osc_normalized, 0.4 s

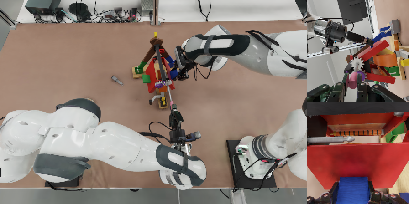R 406 -93 160, -7 49 -87, 98 18 3, 51. L 185 -70 220, 99 10 5, 3 20 -98, 16. Camera -53 19 934, 35 1 -94, 0 -100 -1

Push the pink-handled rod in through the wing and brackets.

[0.000, 0.000, 0.000, 0.000, 0.000, 0.000, 0.75, 0.053, 0.009, -0.001, 0.005, 0.001, 0.003, 1.00]
